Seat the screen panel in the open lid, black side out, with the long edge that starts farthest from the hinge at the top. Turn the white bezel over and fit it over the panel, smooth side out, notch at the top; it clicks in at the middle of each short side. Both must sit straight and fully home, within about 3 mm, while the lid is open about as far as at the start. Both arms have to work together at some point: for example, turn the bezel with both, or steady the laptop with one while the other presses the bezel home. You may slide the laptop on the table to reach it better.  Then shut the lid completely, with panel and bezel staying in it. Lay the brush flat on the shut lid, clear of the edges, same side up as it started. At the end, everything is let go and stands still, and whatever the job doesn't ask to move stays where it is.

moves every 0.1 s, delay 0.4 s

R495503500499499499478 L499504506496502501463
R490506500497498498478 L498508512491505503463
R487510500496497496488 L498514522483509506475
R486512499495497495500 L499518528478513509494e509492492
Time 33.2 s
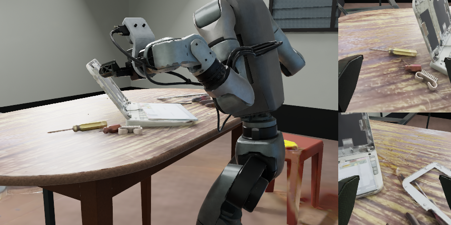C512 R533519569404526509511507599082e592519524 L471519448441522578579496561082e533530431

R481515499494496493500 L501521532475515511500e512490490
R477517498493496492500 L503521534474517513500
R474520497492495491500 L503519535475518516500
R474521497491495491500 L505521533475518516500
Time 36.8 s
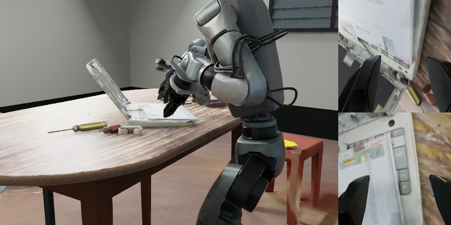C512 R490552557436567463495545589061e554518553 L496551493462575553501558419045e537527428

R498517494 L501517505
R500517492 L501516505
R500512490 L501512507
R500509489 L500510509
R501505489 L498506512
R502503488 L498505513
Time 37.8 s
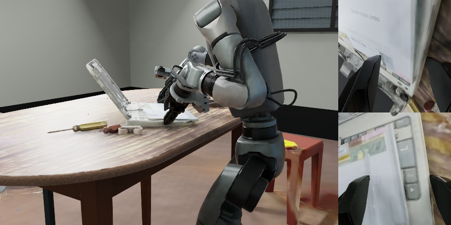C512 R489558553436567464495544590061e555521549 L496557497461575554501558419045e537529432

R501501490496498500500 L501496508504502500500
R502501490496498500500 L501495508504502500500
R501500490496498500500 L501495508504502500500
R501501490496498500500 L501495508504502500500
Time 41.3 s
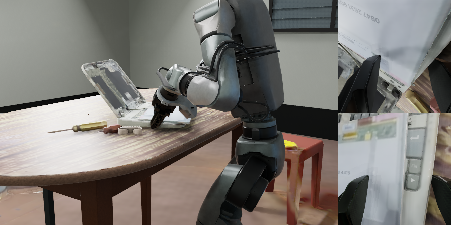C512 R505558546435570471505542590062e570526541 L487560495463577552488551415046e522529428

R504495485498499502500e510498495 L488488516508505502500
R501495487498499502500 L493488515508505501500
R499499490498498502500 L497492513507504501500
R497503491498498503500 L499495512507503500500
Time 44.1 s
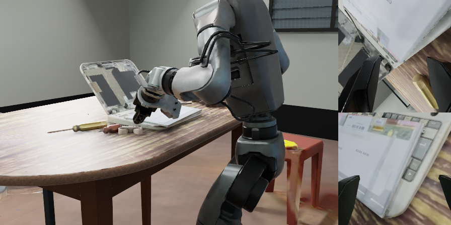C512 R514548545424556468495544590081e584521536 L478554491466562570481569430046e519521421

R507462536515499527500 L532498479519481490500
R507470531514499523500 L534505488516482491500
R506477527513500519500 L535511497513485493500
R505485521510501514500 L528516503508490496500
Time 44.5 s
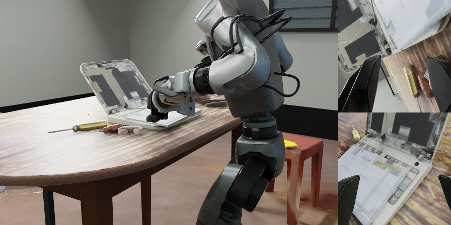C512 R514532555410531469478528593081e586520536 L487550482459545579500587451046e537514417

R504491517508503510500e501495506 L522518505504495497500
R504496513506504505500e505493505 L513514502
R502498510504503502500 L507509499
R500498509502504501500 L503506497
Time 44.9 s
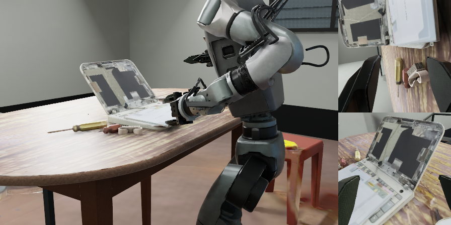C512 R515521562406509466467509594081e583521537 L498551480445532577518595473046e552509422

R500499509502504499500 L502505497
R500499508503504499500 L502505498
R501499508503504499500 L501503498
R501500506502503500500 L501503498
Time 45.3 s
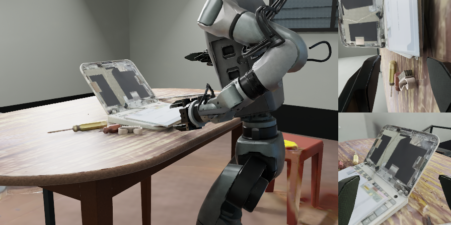C512 R516520564406504465465503594081e583521538 L501554481443530577520595477046e555510425

R501500505 L501502499
R500500503
R500500502
hold
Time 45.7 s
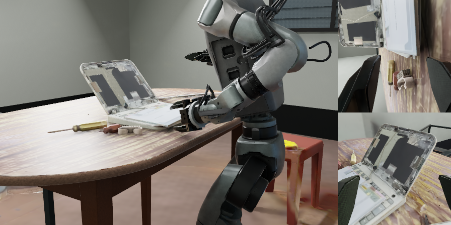C512 R516520565406505467467502594081e583520538 L501554481444531576520595476046e555510425

hold
hold
L498503505
L496506510499501500500
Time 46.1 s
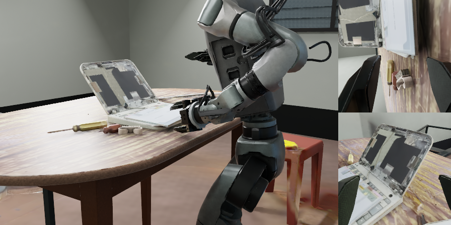C512 R516519566405505468468501595081e583520539 L502555480444532576520595475046e555510425

L494507514
L494505514
L493503514
L491501514
L492501513
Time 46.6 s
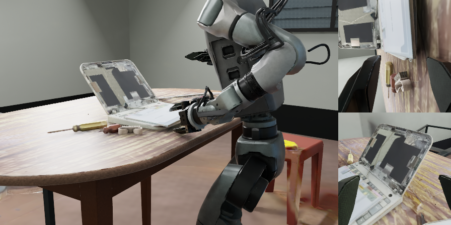C512 R516519566405505468468501595081e583520539 L501557483444533576520594474046e555512426

L493501511
L495501507e494506499
L498501504e494503497
L499500502
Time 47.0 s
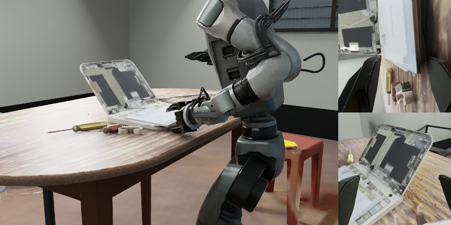C512 R516519566405505468468501595081e583520539 L498557487445532577520595474045e553515428

hold
hold
hold
hold
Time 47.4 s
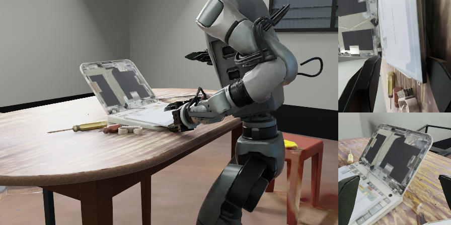C512 R516519566405505468468501595081e583520539 L497557489445532577519595474044e552517428

hold
hold
hold
L500497500503500501460
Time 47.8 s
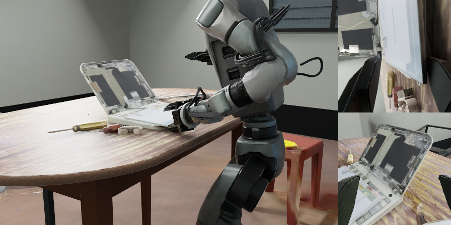C512 R516519566405505468468501595081e583520539 L497557489445532577520595474044e552517428

L500495499505499501460
L499489499508498502470
L499494499506498501488
L500500500500500500493
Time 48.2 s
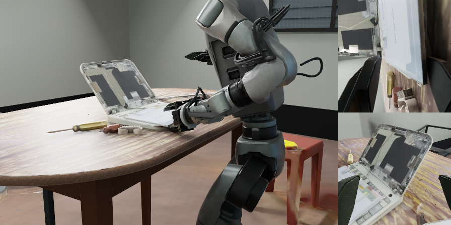C512 R516519566405505468468501595081e583520539 L497558489445533576520594473037e552517428

L500500500500500500493
L500501500498501500493
hold
hold
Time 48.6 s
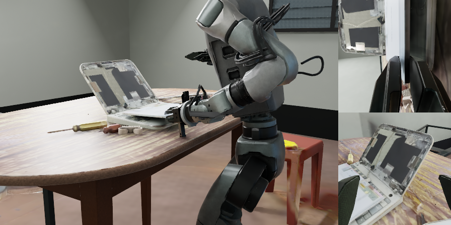C512 R516519566405505468468501595081e583520539 L497555489443527578518596480009e552517427

L500499500501500500493
L500497500504499500493
L500496500506498501493
L500494500507498501493
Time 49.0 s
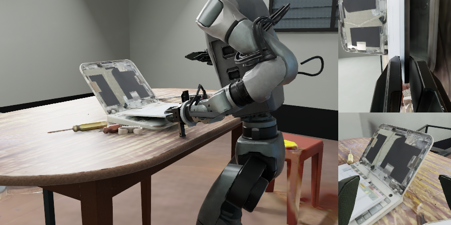C512 R516519566405505468468501595081e583520539 L497554489443527578518596480008e552517427

L499494500506498499494
L499494501504498498495
L498493501502498497495
L498492501500499496496
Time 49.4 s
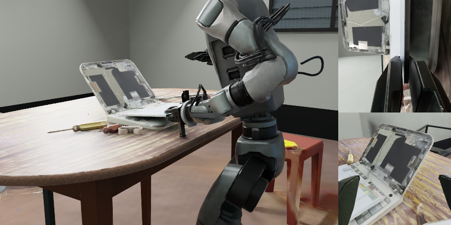C512 R516519566405505468468501595081e583520539 L497554489443524578518597483007e552517428

L498491501499499495496
L498491500498499495496
L499492500498500495496
L498492500498500496496
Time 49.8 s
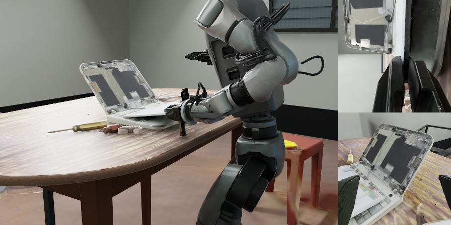C512 R516519566405505468468501595081e583520539 L496552489442524578522597486006e552516428

L498492500498500496496
L498492500498500496496
L498492500498500496496
L498493500498500495496
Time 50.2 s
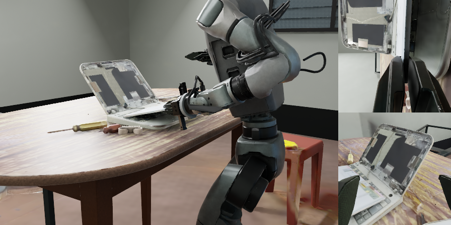C512 R516519566405505468468501595081e583520539 L496550490443529577527595484005e553515427

L496492500498500496496
L495492501498501496496
L490489503500503498496
L485485504501505498496
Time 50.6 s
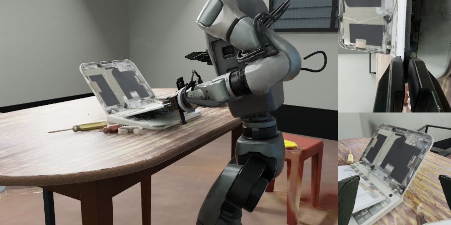C512 R516519566405505468468501595081e583520539 L496548490446534577532593481005e553515426

L480481506502508498496
L477477507503509497497
L475472508504508497497
L475469508505507496497
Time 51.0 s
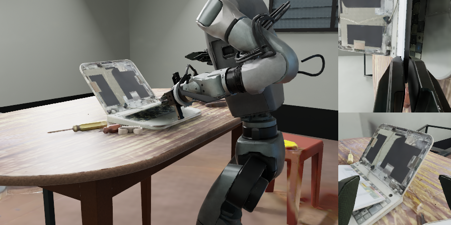C512 R516519566405505468468501595081e583520539 L493545491450539578536591478005e548516425

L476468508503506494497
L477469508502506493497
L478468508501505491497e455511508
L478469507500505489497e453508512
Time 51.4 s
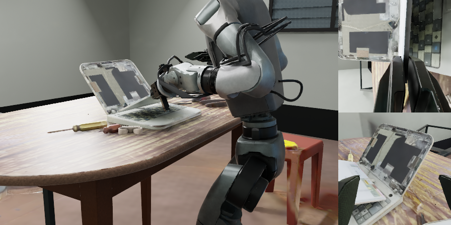C512 R516519566405505468468501595081e583520539 L487540493461542582537588472005e537521422

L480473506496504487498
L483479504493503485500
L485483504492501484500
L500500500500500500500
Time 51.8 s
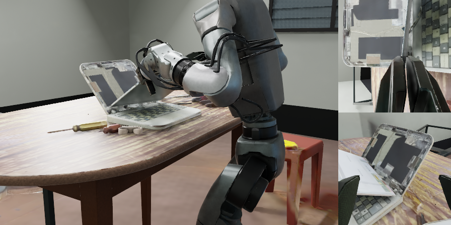C512 R516519566405505468468501595081e583520539 L480531497474546585543584467002e521524423

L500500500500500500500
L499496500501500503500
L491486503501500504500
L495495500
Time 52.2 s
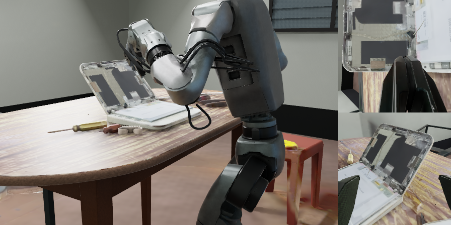C512 R516519566405505468468501595081e583520539 L476524499488556582553573458000e505524427

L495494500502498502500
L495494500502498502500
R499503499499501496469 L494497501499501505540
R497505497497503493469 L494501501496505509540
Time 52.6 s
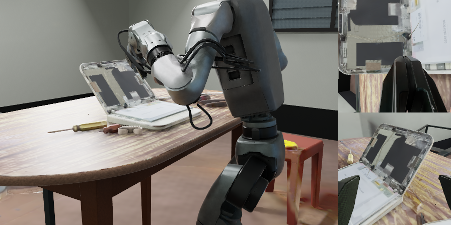C512 R516519566405505468468501595081e583520539 L477525499488557581552573456000e505524427

R494511494495505487481 L494508502492510514540
R491515490494506484500 L494514502489513517520
R489519487494507482500 L492518503487515520507
R488522485493507481500 L491521504486516521500
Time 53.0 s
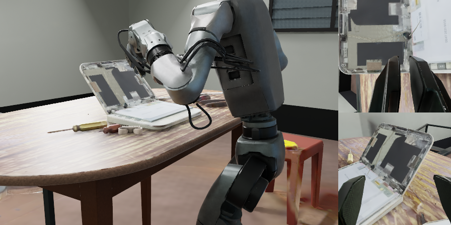C512 R516520566405508470470503595053e584520539 L477525499489558581548574454030e504523427

R487526483493507481500 L491523505485516521500
R486529482493507481500 L491524505485516521500
R485533480493507481500 L491525506485515521500
R485534479494506481500 L491526506485515521500
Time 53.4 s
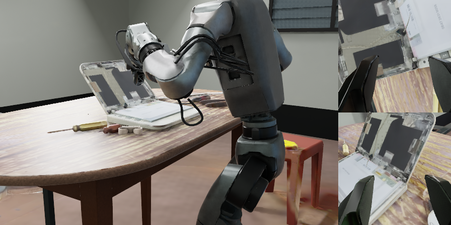C512 R512526562406525477480514597051e586518539 L475531500490567574523574437050e499520427

R486536478495506481500 L491525507484514521500
R487537478495505481500 L491524507484514521500
R489534479495504483500 L492521507485513520500
R491532481496503484500 L493519506486511518500
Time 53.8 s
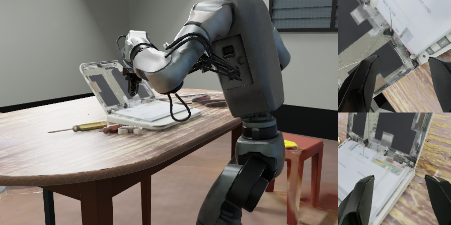C512 R507535557412544483492523597051e584519540 L473539502486576564492563423050e494518430

R495525484497502488500 L494513505490508514500
R496520486497502491500 L494508505493506511500
R499512492498501494500 L494502503497503507500
R499506494499500497500 L495498503499501504500
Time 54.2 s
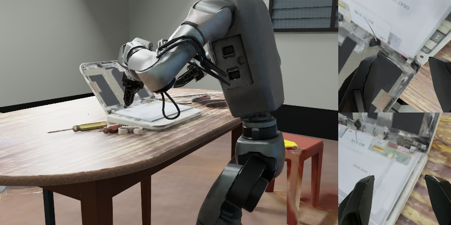C512 R502546551421559486503527596051e577522541 L471547504478582552466544417050e491518434

R500503497 L495496503
R500502497 L495496503
R499502497 L496496503
R499501497 L496495503
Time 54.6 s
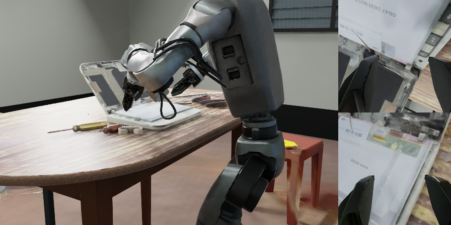C512 R501550548425565486507528596051e573524541 L471550504474584548459535416050e489518437

R499501498 L496495503
L497496502
L498498501
hold
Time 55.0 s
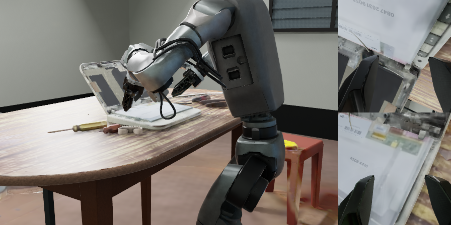C512 R501550548426565486507528596051e573524541 L471550504474584547459534416050e489518437

hold
hold
hold
R500503500 L500505501
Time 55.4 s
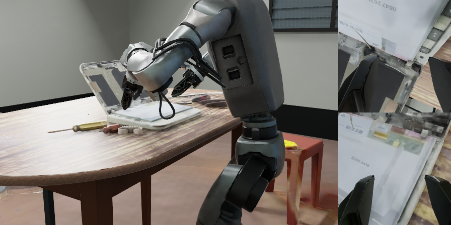C512 R501551547426565486507529596051e573525541 L470549505473583548458535416050e489518437

R499507499 L500510502
R499509499 L501513502
R500511498 L503516500497500499500
R500510498 L503514500
R500510498 L503512501
R500507498 L503509502
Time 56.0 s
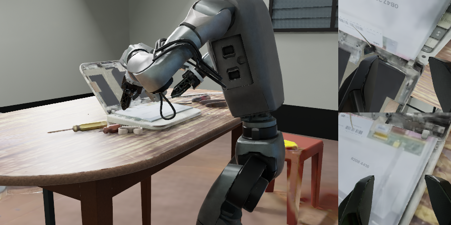C512 R501552547425565486507529596051e573525540 L469550506472582549458536416050e489519438

R499506497 L504507502
R498503495 L505504503
R498502495 L505503503
R500502496 L504503502
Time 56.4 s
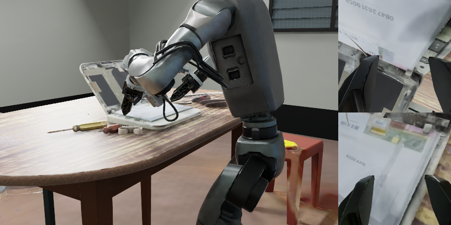C512 R500555547425565486507529596051e573525539 L470554507472584547458534416050e490520439

R501502496 L503502501
R501502496 L503501501
R502502496 L503501501
R502502496 L503501501
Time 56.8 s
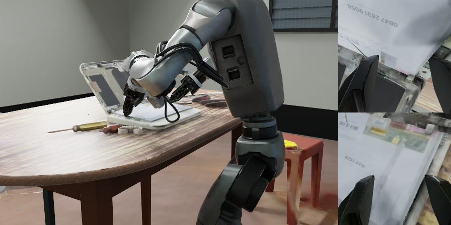C512 R499555546425564486507528596051e573526539 L470555507472584547459534415050e490521440

R502502496 L503501501
R502502497 L503501501
R502502497 L502501501
R502502497 L502501501
R501501497 L502501501
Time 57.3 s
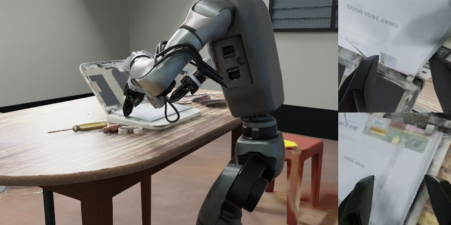C512 R499555546425565487507528596051e573526539 L470555507471584546459533415050e490521440

R501501498 L502500501
R501501498
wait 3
R499500498 L502500501
R498500497 L503500503
R499500497 L502500502
R499500497 L502500502
R501500495 L504500499
R504501493 L506500497
R508501489 L510500493
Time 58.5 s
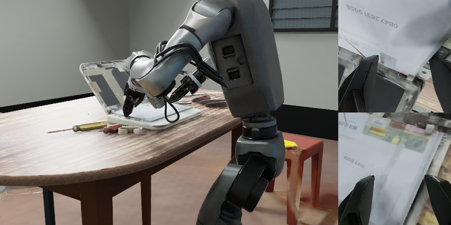C512 R499555546425565488508527596051e573526539 L470555507471584546459532415050e490521440

R510501486 L514501491
R511501483 L515501489
R512501483 L515501488
R512501482 L515501488
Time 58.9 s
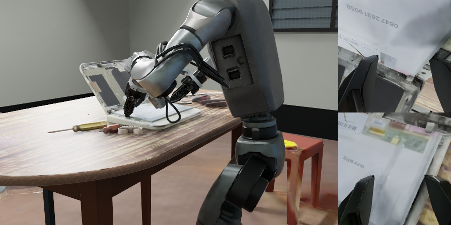C512 R500556546425565489508527596051e574526538 L471555507471584546460532414051e491522440

R511500482 L515501488
R511500482 L514501488
R511500481 L514501488
R510500483 L512501490
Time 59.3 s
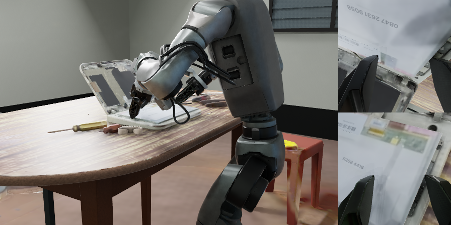C512 R505556542425565489509526596051e579525534 L476556503471584546460533415051e494522435

R507500486 L511501492
R504500490 L507500495
R501500492 L505500498
R500500493 L503500500
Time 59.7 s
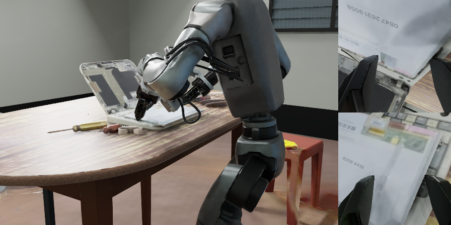C512 R509556537425565489509526596051e583524530 L480556498471584546460533415051e497522431

R500500494 L502500500
R500500494 L502500500
R500500494 L503500500
R500500494 L502500500
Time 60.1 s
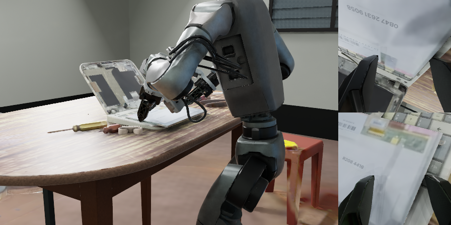C512 R510556536425565489509526596051e585523529 L482556497471584546460533415051e499521429

R500500494
R500500494
R500500494
R500500494
R500500494
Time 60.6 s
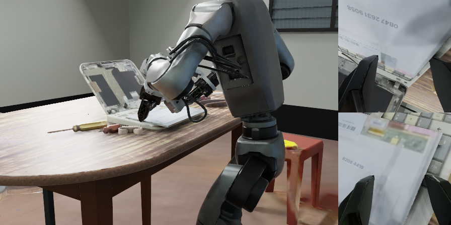C512 R510556536425565489509526596051e585523529 L482556497471584546460533415051e499521429

R500500494
R502499497498498500531 L499499497
R504498499498498500531 L498498495
R505496505499500500519 L496495493
R507496511 L493491491
R507492515503502500500 L490488489502496501500
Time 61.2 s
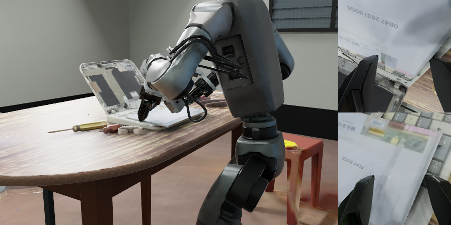C512 R510556536425565488508527596057e585523529 L482556497471584547459533415051e499521429

R505486518504501503500 L489486487504494501500
R499477526505498510500 L491486488510491500500
R495471533506496515500e511484515 L492485490515490499500
R495466541507495520500e511483515 L493486490518489498500
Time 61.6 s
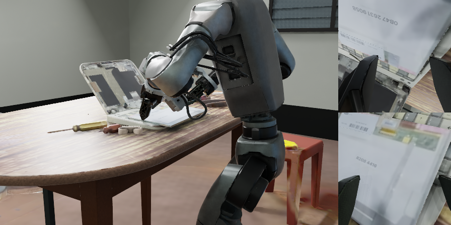C512 R511555534425564483505531595081e586522530 L484554496475583550457537417051e499519426

R496463544507495523500 L492486489519490499500
R498457547508495526500 L496489487519489497500
R501455550510495527500 L499491486518490496500e534489486
R504453549512495528500 L504493484517488495500
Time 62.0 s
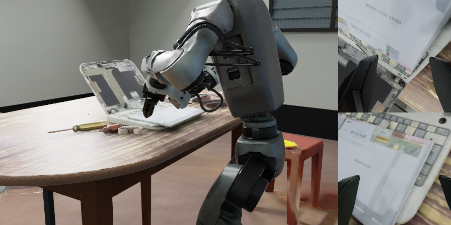C512 R513548542420556479496530595081e589519533 L486551493478575562468555423051e507514419

R506452546513495529500 L509496481516488493500
R508457538512496525500 L515501477514486492500
R510462531512497522500 L518504476514484491500
R509471523510499516500 L519511479514481492500
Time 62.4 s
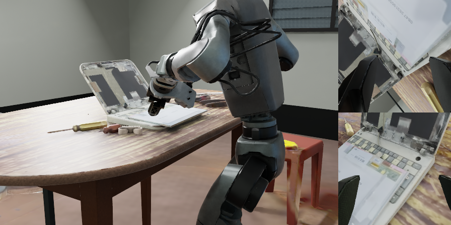C512 R513537552410534473482525595081e590516535 L489548490478561576482574435051e517510413

R507477518509500512500 L520517481513481493500
R504485513507501507500 L518523489511482495500
R502490510506502504500 L516528493508485496500
R500493508505503503500 L511526498504489498500
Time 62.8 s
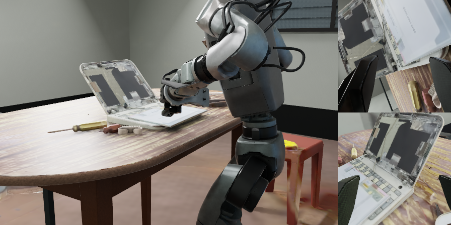C512 R515524562406511468469510595081e586518538 L496546484471546584503588453051e533506412

R500493508505503502500 L509524499501494498500
R500493508505503502500e503494504 L507517499498498498500
R500494508505503502500e503494504 L506514498496499498500
R500495505503502502500 L505510497495500498500
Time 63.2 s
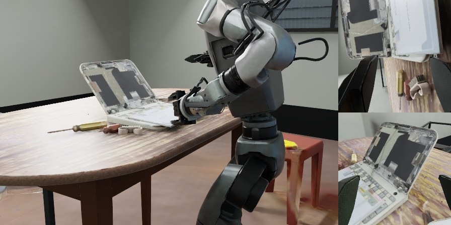C512 R516521564406505467467505594081e585518539 L500551482454531583515595473051e545507416

R500498502 L504509497495500498500
L504509497495501498500
L504509497495501498500
L504508497496501498500
